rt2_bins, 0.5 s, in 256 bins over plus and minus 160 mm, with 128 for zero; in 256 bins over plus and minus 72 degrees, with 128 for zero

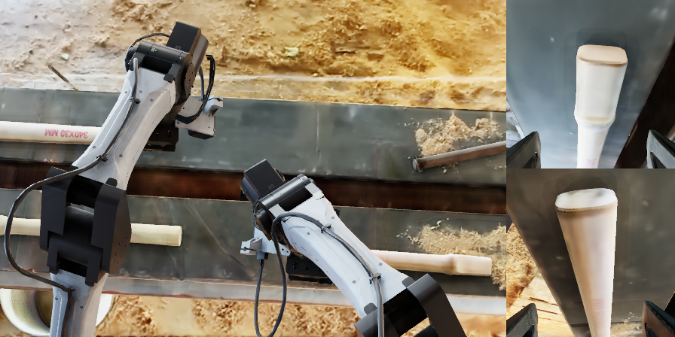R 254 -119 60, 0 -34 -94, 100 -8 3, 67. L 453 187 64, 4 32 -95, -99 -9 -7, 69. Camera 57 -16 1065, 32 2 -95, 6 -100 0

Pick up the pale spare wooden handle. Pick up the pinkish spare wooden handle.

0 127 132 122 126 130 132 84 132 125 122 130 130 124 78
